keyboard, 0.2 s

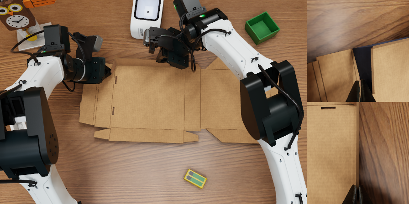R -14 860 422, -59 81 0, 4 3 100, 3. L -165 866 388, 53 80 29, 85 -48 -21, 0. Camera 905, -4 95 32, 100 4 0

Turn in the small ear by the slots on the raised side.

R> x3 L> a12 r19 s8 k1 q1 j4 z13
